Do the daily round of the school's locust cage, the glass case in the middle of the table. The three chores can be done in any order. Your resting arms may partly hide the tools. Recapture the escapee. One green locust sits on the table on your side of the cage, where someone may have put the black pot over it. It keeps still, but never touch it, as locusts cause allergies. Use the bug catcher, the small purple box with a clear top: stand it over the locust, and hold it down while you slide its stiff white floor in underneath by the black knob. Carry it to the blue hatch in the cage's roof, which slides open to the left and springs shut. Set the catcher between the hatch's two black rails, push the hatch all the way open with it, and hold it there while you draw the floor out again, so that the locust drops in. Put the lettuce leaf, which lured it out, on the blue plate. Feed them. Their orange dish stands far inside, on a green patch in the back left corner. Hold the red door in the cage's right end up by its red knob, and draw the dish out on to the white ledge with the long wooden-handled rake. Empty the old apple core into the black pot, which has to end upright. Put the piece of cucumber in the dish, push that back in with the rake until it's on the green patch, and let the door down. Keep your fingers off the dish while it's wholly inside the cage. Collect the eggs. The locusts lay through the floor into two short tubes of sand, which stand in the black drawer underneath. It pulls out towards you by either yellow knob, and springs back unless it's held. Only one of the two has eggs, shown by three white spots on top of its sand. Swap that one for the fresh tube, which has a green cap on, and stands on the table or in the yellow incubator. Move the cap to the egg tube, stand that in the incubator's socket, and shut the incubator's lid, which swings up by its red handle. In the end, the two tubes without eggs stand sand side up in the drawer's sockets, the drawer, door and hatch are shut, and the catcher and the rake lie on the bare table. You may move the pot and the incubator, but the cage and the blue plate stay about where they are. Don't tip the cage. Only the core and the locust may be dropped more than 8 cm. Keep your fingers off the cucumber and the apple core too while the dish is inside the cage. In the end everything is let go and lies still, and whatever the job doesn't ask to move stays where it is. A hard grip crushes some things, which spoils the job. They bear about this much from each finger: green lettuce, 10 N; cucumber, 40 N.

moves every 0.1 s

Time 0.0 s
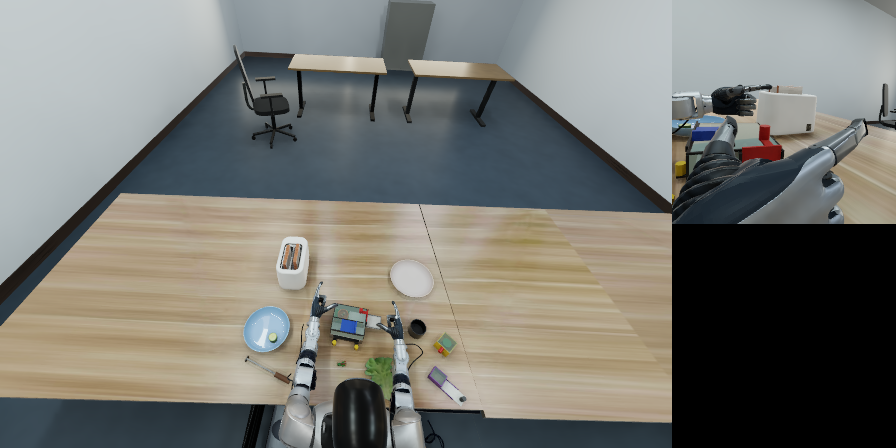C547 R560754355416477550553491584092e567748278 L504748371586477546452496588093e484742293

R500501494501498492500 L494500496500501506500
R500502487503495485500 L489501491500502511500
R500501484504493479500 L485497488501504516500
R500499484505493479500 L486494487502505518500
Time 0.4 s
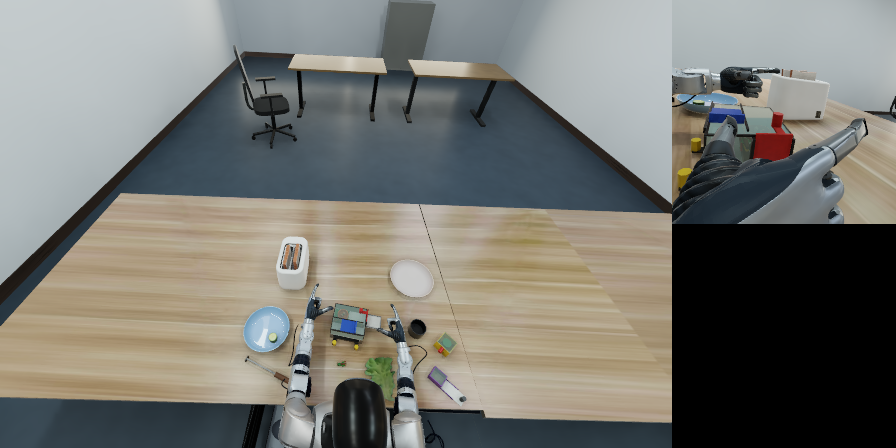C547 R559755350411492544545481587092e570748275 L499749368589488545454490588093e479745288

R499499483505492478500 L485495487502505519500
R500500483505493478500 L485498486501505519500
R500500483505493478500 L485499486501505519500
R501500483505493479500 L483499486501504519500
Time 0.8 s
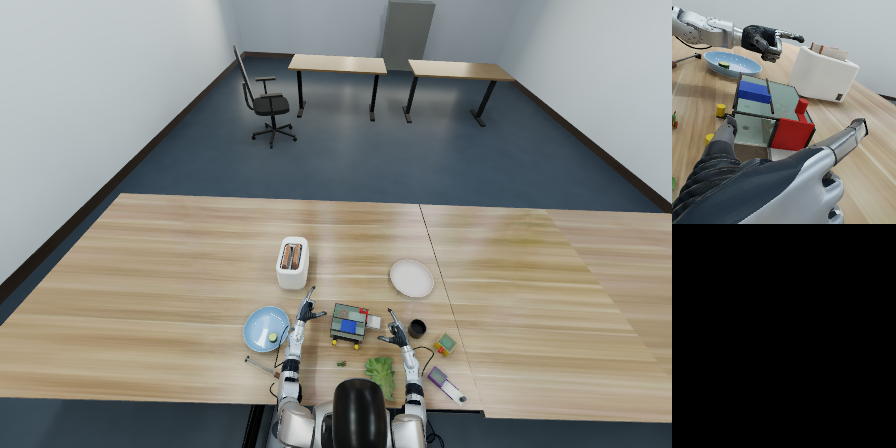C547 R559756344408515535529468590092e575748270 L493749363592509539464479591093e472746283

R501500483505493479500 L484500486501504518500
R502500483506493479500 L482500487501503518500
R502499483506493479500 L481501487501503519500
R502499483506493479500 L480501487501503519500
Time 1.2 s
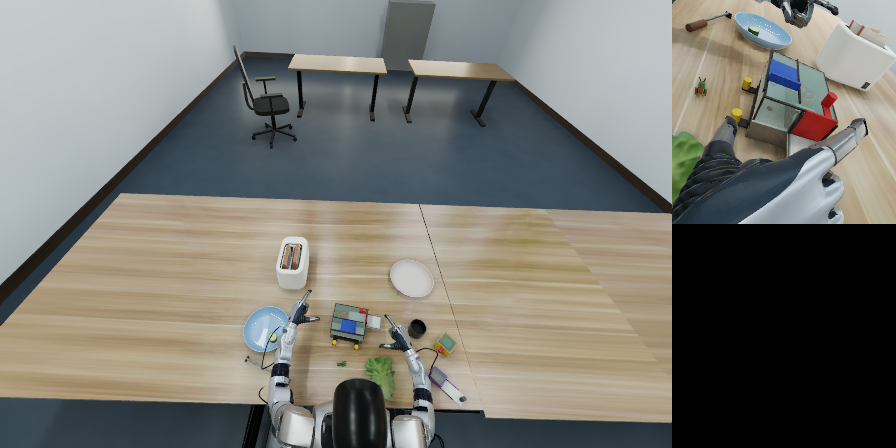C547 R559758338411537527510459591092e580747265 L487750359589529534474471592093e465745279

R502499483505494479500 L480502487501504519500
R502499483505494479500 L481502487501504518500
R503499484505494479500 L480502488501503518494
R505500485505494478500 L479502488501503518494
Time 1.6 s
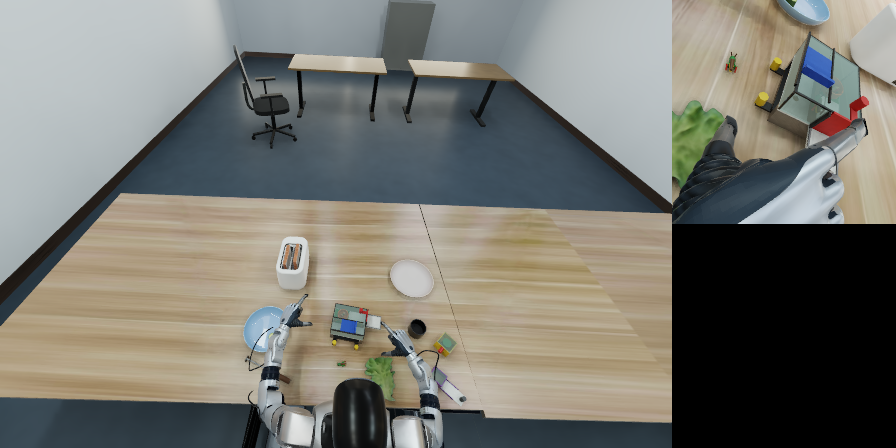C547 R558759331421558520490455589092e584745260 L481751354582549530487466593090e459743276

R505500485506494478500 L479503488501503518500
R506500485506495478500 L478504488502503518500
R506499484506495479500 L478504489502503518500
R506499484506494479500 L478504489501503519500
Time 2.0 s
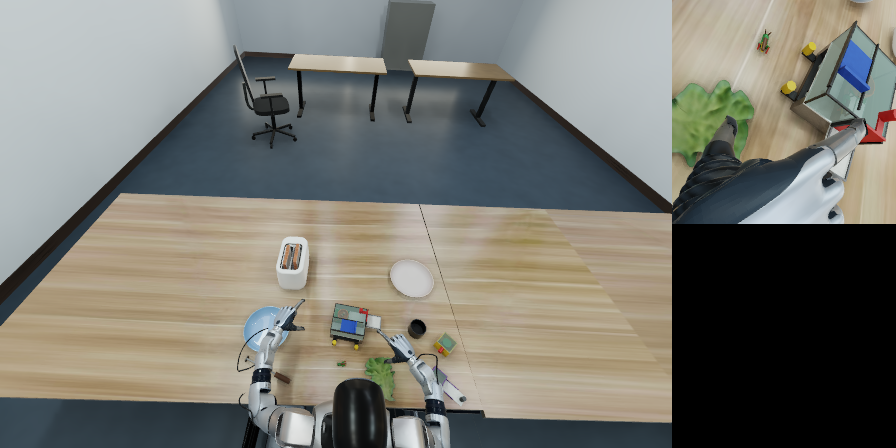C547 R558760325437576517470456584092e587742256 L475753350571566526501462593089e454739274

R506500484505493479500 L476506490501502519493
R506501484505492479500 L476506490501502518493
R505501483505491480500 L477505490502502518495
R506502482505491480500 L475506491502502518500
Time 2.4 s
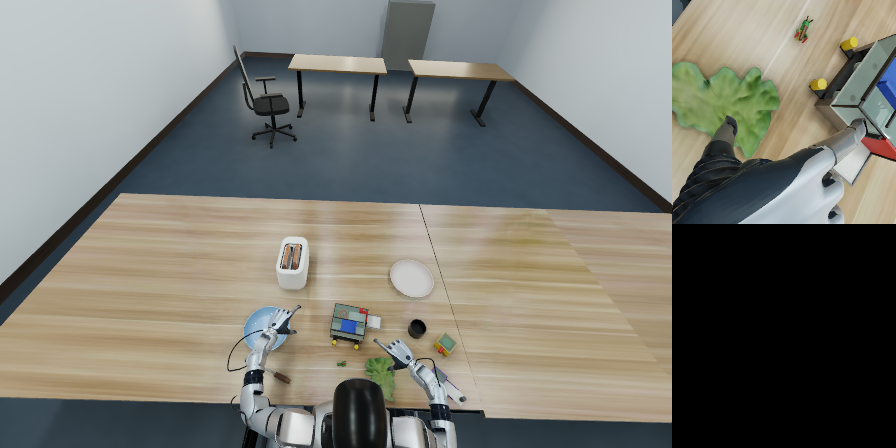C547 R558761318455588514450462578092e590740252 L469756347555580524514463592080e450736272

R506504482505489481500 L475507491502502518495
R506505481505488482500 L475507492502502518500
R506505481504486483495 L475508491501501519495
R506506480503486484495 L474507492502501519500
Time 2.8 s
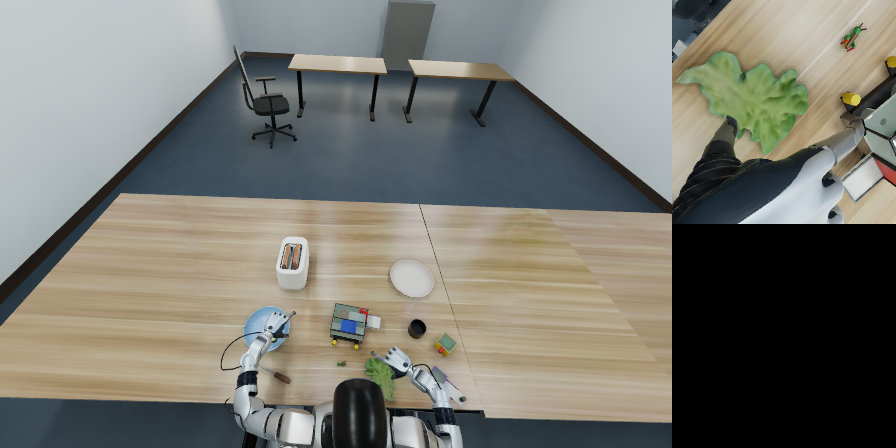C547 R558764311473596511430473566090e593736250 L462759343537590522526467590073e447732270

R506507480503484485500 L474507493502502519495
R506509480502483487500 L476507493502502518500
R506510480501482488495 L474509493501501519494
R506511479499482490495 L474508493502501518500
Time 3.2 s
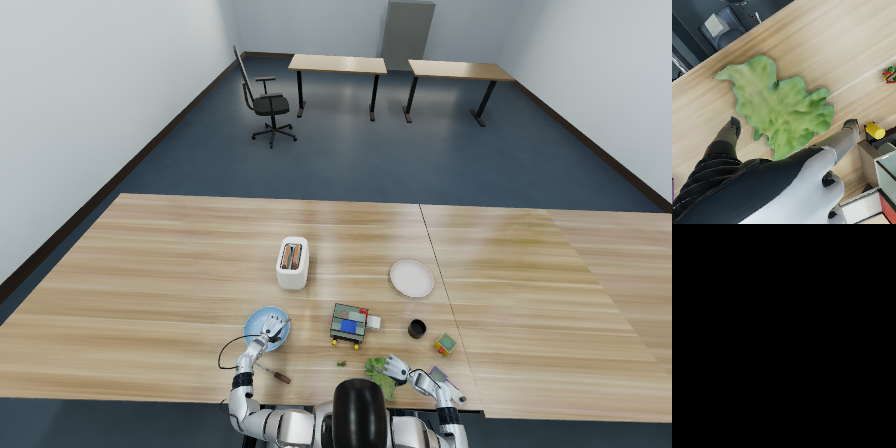C547 R559768303487599508414484548084e595734250 L456764341517596522538473588064e445729269

R505507486499488494500 L481504496502501512500
R504506488499489495500 L482503497502500511496
R505506490499490496500 L482503497502499511500
R505507489498489496500 L481503497502499511500
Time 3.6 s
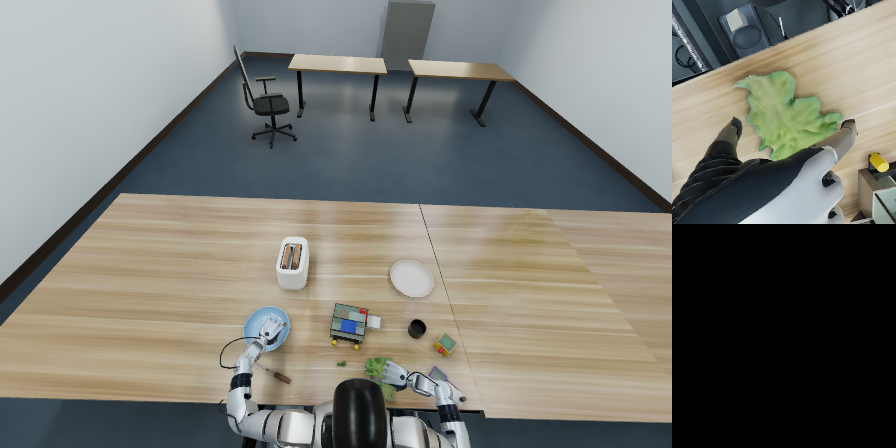C547 R560770299492600505406491533083e596732251 L452767339505597522545478587059e444728268

R505506491498492497500 L484500499502499508500
R505505493498494498493 L485499499502499507500
R505504494498495499493 L485499499502499507500
R505504495498495499500 L484499500502498507500
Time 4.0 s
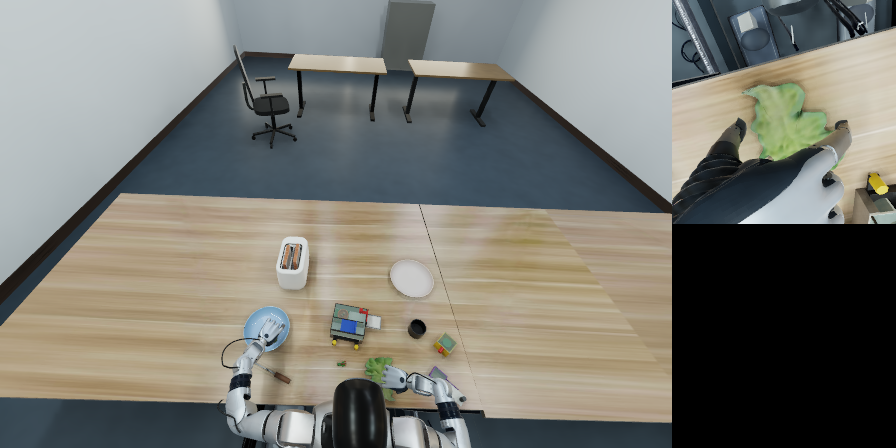C547 R560772296494600502403493524076e596732253 L450768338497597523548481585059e444728268

R505504494498494498500 L485500499502498507500
R505504494499494498500 L485500499502498507500
R505502496499497499500 L487498500502498505500
R504501499 L489496501502498503500
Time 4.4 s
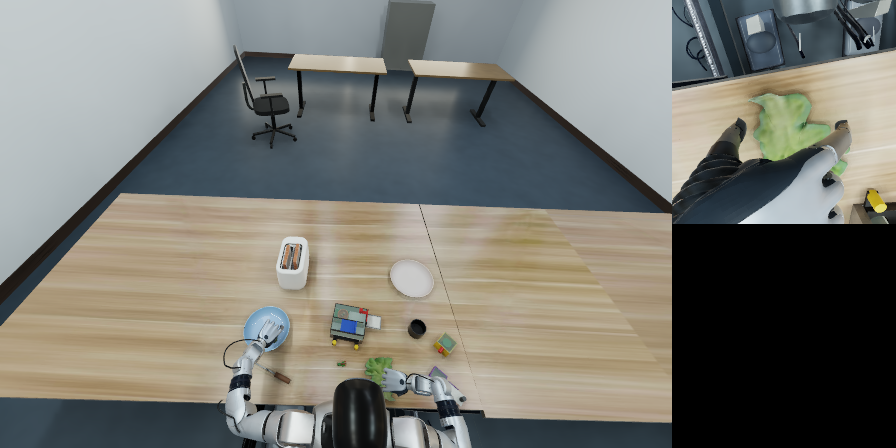C547 R560774294495600500402495517076e596732254 L448770338492597523550484585059e444727267

R503499501 L491495501502498501500
R503499501 L491494501502498501500
R503498501 L491494501502497501500
R503498501 L491494501502497501500
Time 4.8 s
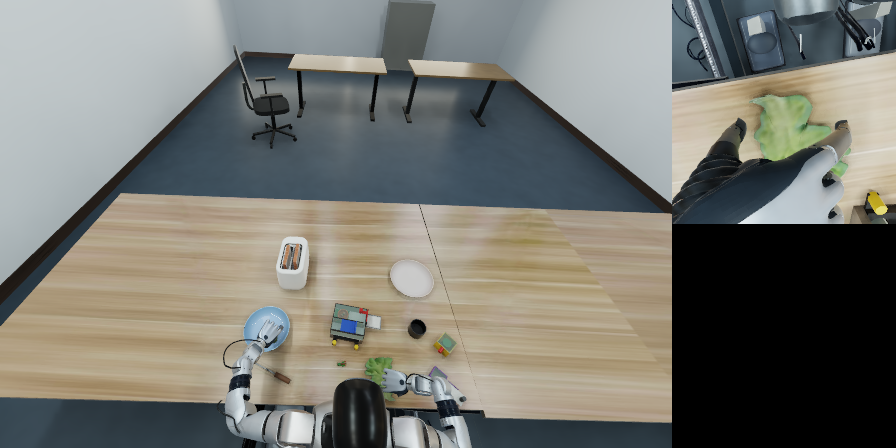C547 R560774293496600500401496517076e597732254 L448770338491597524551484585059e444727267

R503498502 L493495502502497500500
R502498502 L496496501
L497498500
hold
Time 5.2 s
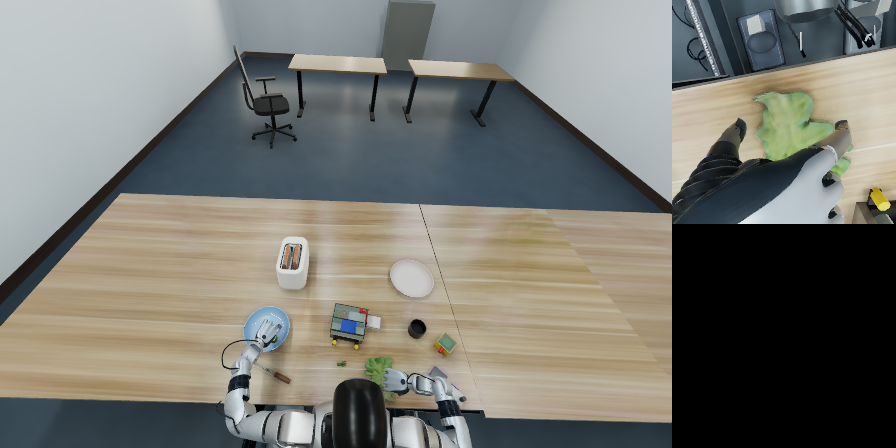C547 R561774294495600500402495518076e597732254 L446768338490596525549483586059e443727267

hold
hold
hold
R498509500499500497500 L498509500
R497516500499500494500 L497516500
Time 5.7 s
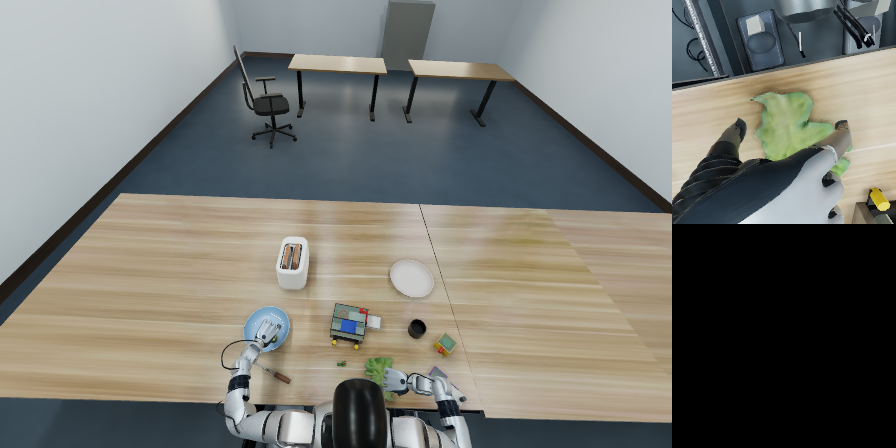C547 R561775294496600500402496518076e596732254 L446769338491596525548482586059e444727267

R497521500499500492500 L497519500
R500516500499500494500 L498515500
R500512501500500497500 L500512500
R501510501 L501512500
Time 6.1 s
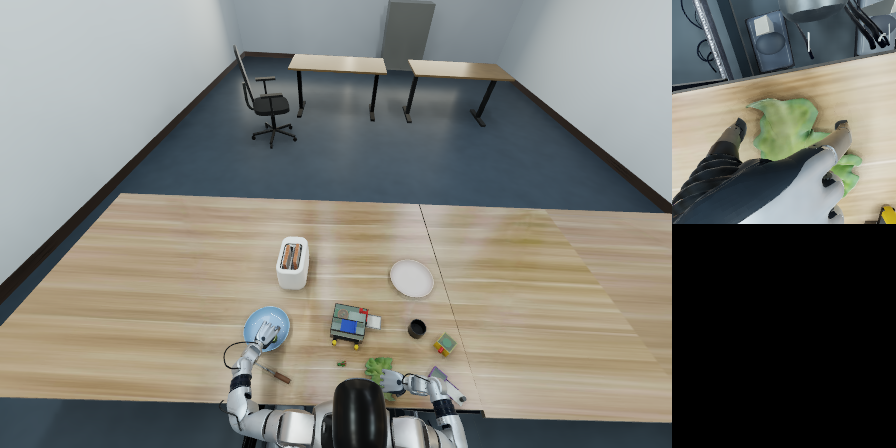C547 R560779294501600499402501519076e595734255 L444774338490596525548482586059e445729269

R500509501 L502512500
R500508500 L502511501
R499507500 L502510501
R499506501 L502508500
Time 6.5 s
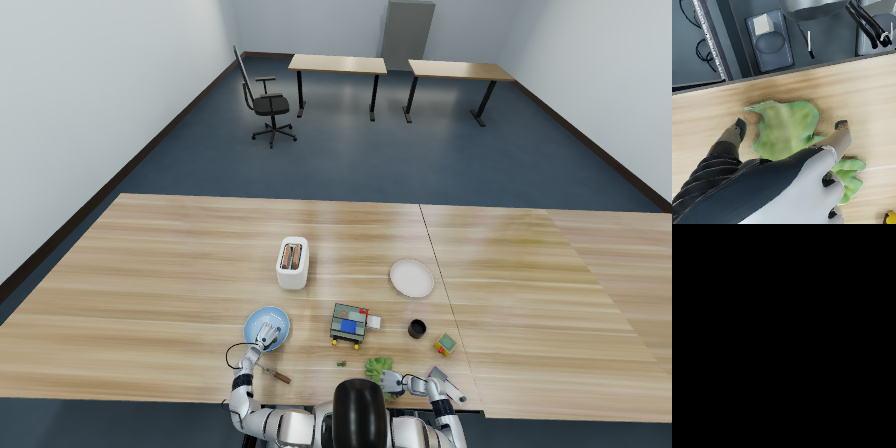C547 R561782294501600499402502519076e595735255 L444777338490596525548482586059e446730270

R499506500 L502507500
R499506500 L502506500
R499505501 L502506500
R499504500 L503504501
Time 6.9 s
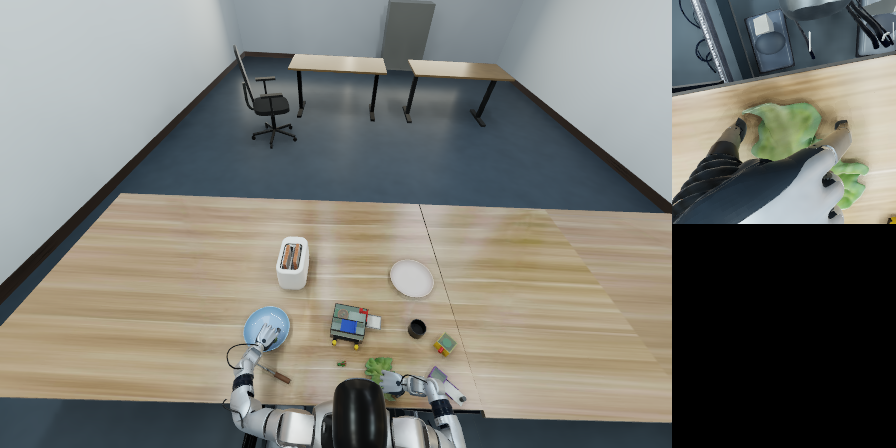C547 R561783294501600499402502519076e594735255 L444779338490596525547482586059e446731270

R499502500500499499486 L503503501500501500460
R498502500501499499486 L503502501500501500460
R498502500500499499495 L503502500500501500486
R499501500e502497502 L503501501500501500487
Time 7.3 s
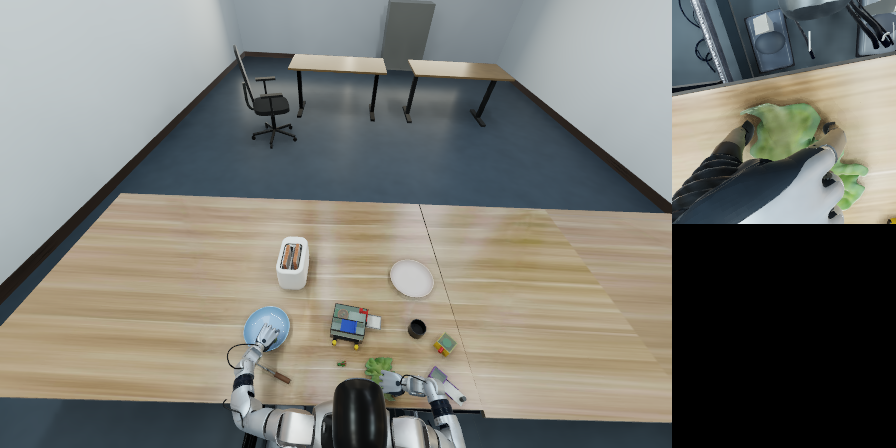C547 R560783294502600499402502518062e594735255 L444779338490596525547482586032e446731270

Re502497502 L503501500500501500487
L503501500499501500487
R498500501501500501494 L502501500
R500500501501500500494
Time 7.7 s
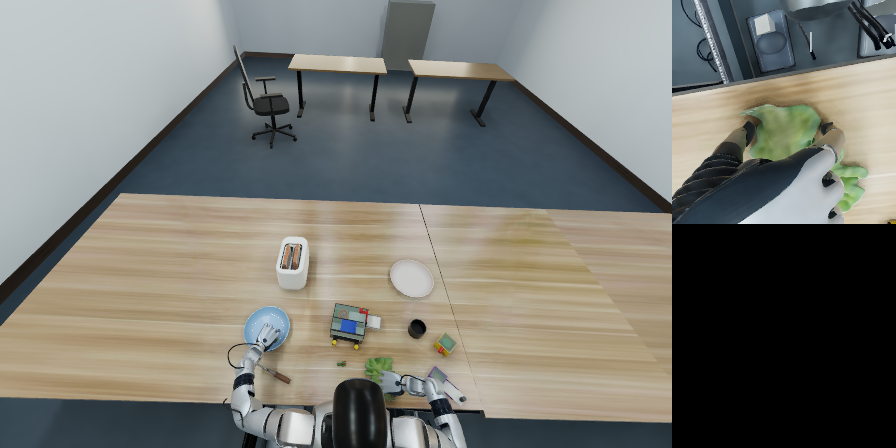C547 R560783294502600499402503518059e595735255 L445779338490596525548482586032e446731270

hold
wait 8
R500501500
hold
hold
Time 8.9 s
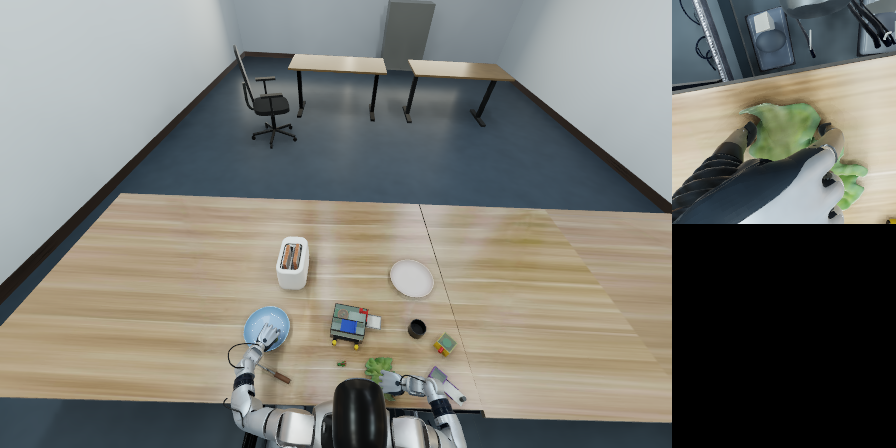C547 R560783294502600500402502518056e595735255 L445779338490596525548483586032e446731271

hold
hold
R500501500499500500495
R500501500499500500495
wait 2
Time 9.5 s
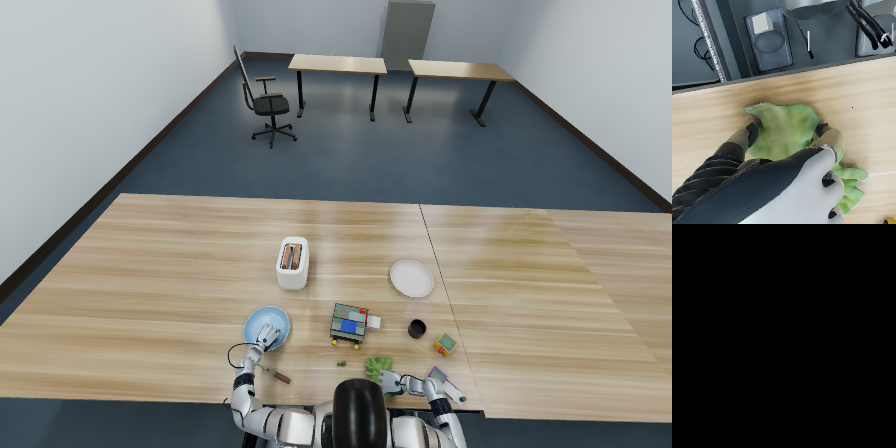C547 R560783294501600499402501517051e595735255 L445779338490596525548483586032e446731271

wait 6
R501500500500501500511
R501500500500501500511
R500500500500500500505
R498500499
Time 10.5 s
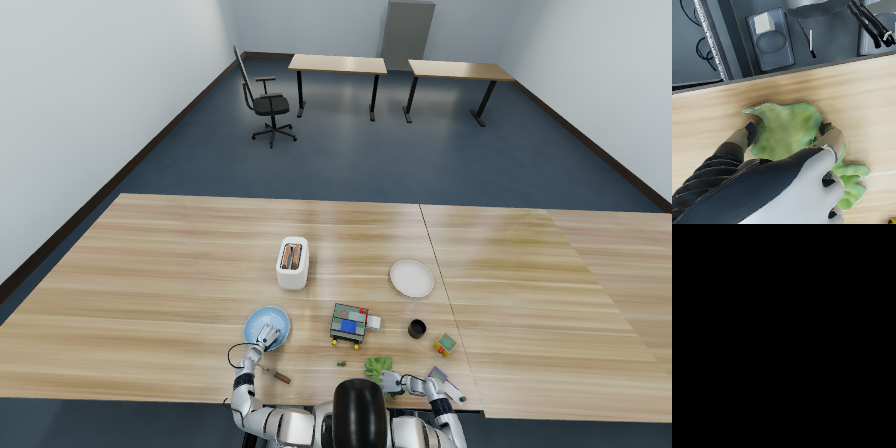C547 R561783294502600499402502518055e595735255 L445779338490596525548483586032e446731271

R498500499
R498500499
R498500499500500501496
R498500499
R498500499
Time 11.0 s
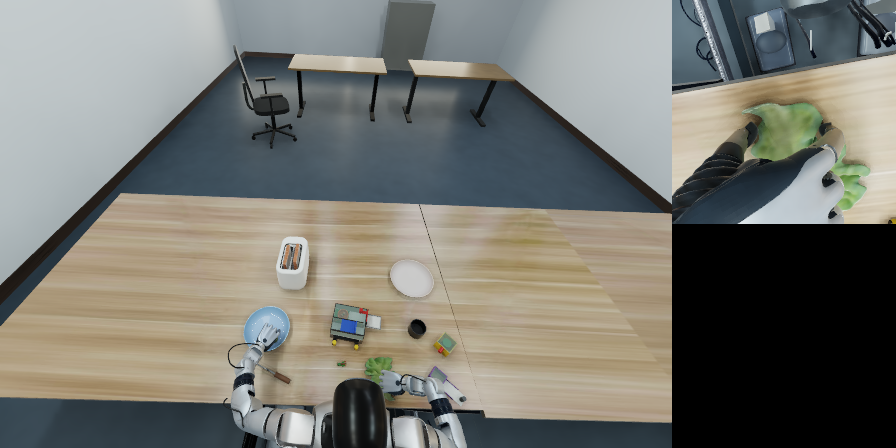C547 R561783294502600499402502518055e595735255 L445779338490596525548483586032e446731271

R498500499
R498500499
hold
R498500499500500500494
R498500499500500500494
hold
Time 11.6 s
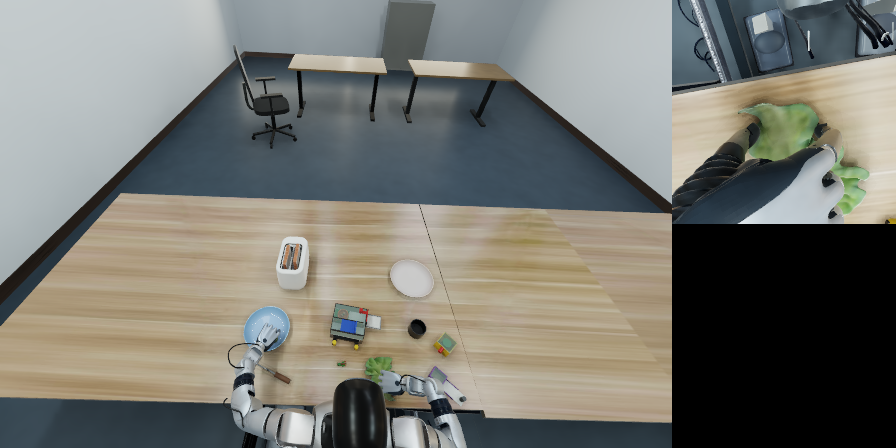C547 R560783294501600499402502518049e595735255 L445779338490596525548483586032e446731271

hold
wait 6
R501500500500500500511
R501500500500500500511
R500501500500500500505
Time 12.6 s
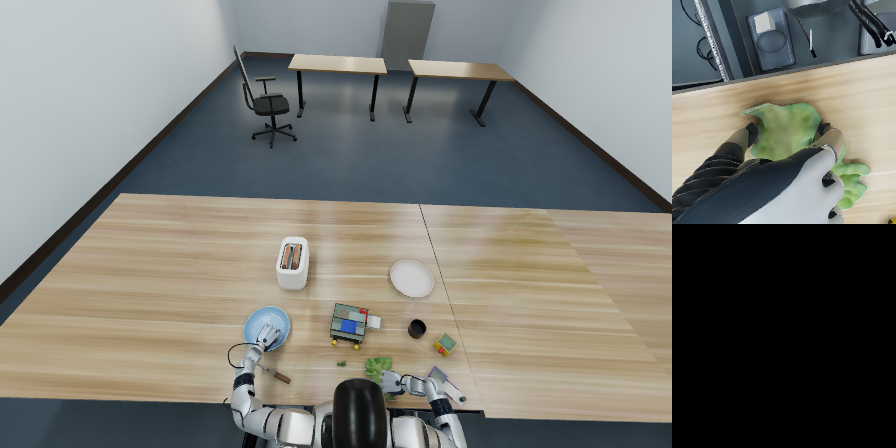C547 R561783294503600500402503518053e595734255 L445779338490596525548483586032e446731271

hold
R498501499
R498500499
R498500499500500501496
R498500500
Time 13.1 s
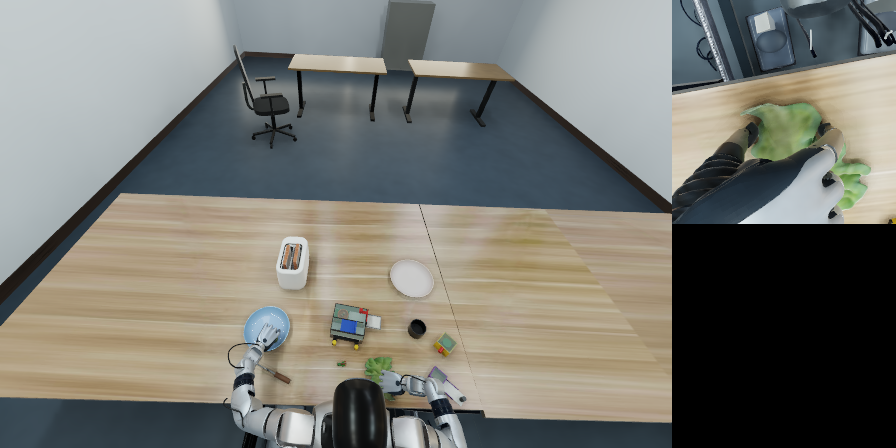C547 R561783294502600500402502519054e595734255 L445779338490596525548483586032e446731271

R498500500
R498500499
R498500500
R498501500
R498501499500499501494
R498500500500499501494
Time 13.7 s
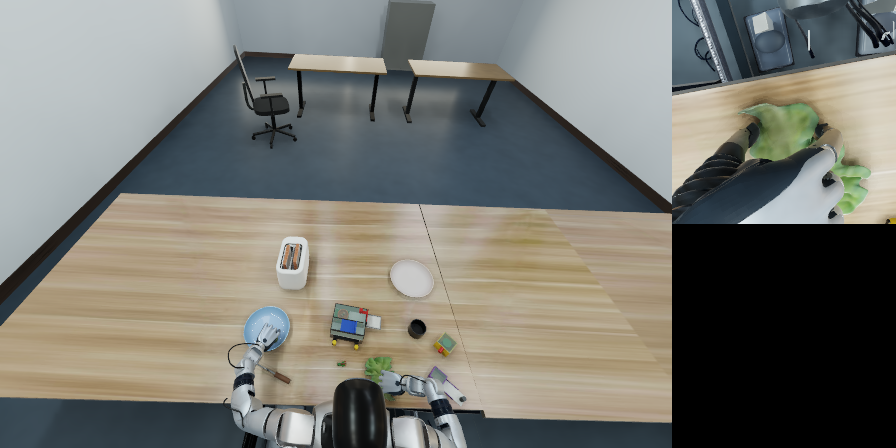C547 R560783294501600500402502518049e595735255 L445779338490596525548483586032e446731271

hold
hold
hold
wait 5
L503486498500501500490
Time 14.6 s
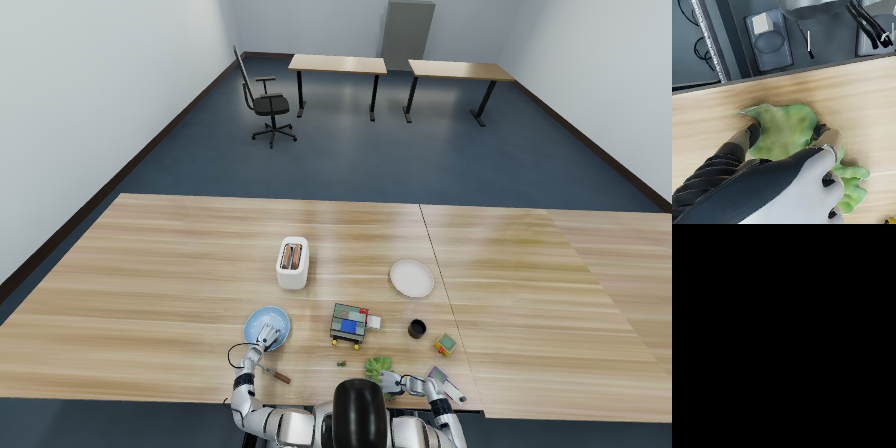C547 R560783294501600499402501518048e595735255 L445779338490596524548483586032e446731270

R500499500 L506472497500502500490
R497498500 L517463493502506499490
R493498499 L527460494504510498490
R491498499 L527465493504510498490
